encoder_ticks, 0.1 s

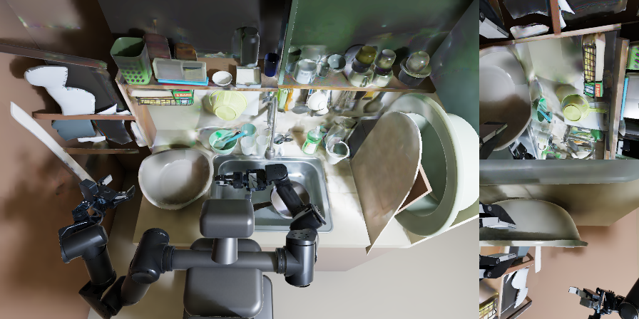R joints -34 -21 38 -70 67 -66 -8, 424 62 234, 0 100 -9, -4 9 100, 36. L joints 19 25 72 -149 40 71 -56, 314 416 434, 89 -38 -26, -39 -92 1, 107. Camera -160 -32 1369, 53 -1 -85, 2 -100 2
1659,1807,2476,1253,2814,1301,1960,36,2269,2331,2863,353,2506,2861,1414,107

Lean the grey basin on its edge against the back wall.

1663,1826,2481,1252,2812,1317,1974,36,2269,2331,2863,353,2506,2860,1414,107
